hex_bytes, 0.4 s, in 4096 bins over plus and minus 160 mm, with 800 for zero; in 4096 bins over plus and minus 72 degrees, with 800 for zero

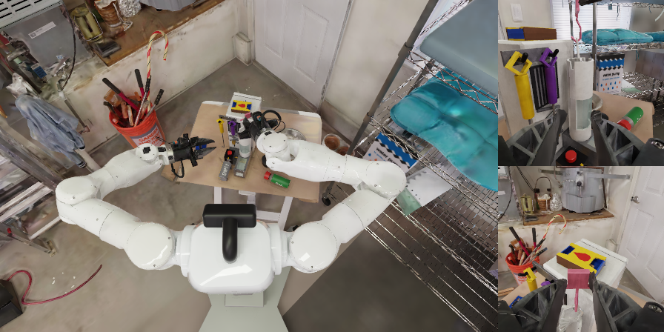R 2 872 651, -34 43 84, 92 -5 40, 21. L -149 1007 604, 93 18 32, 33 0 -94, 31. Camera 1199, 0 89 45, 100 0 0

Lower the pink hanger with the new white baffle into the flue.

68B7888A159E7C493DFFF7FC8128017F87FE8039F0
